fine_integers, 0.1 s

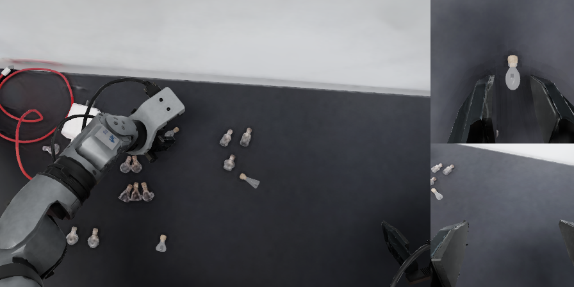R 231 -278 155, 73 32 -60, 35 -93 -6, 80. L 364 103 16, 34 -36 -87, -72 -69 1, 29. Camera 135 -12 763, 28 3 -96, 10 -100 0
23108,-27807,15466,-25996,-4347,-12707,7980,36438,10279,1552,26213,-11154,6923,2898

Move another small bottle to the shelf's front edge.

23108,-27806,15475,-25994,-4348,-12711,7980,36270,10362,1337,26237,-11172,6820,2960
